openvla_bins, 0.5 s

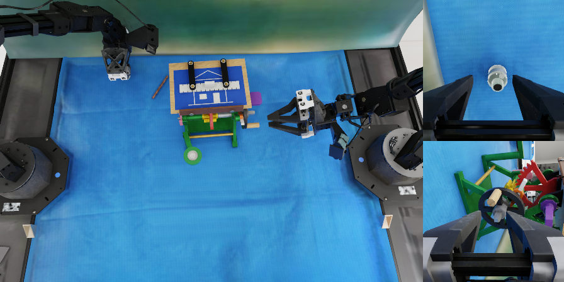R 158 -49 738, -95 18 24, -30 -45 -84, 29. L -254 -213 872, 0 34 94, 6 94 -34, 47. Camera 771, 0 -36 -93

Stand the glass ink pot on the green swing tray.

128 128 128 128 128 128 115 128 128 128 129 128 128 175
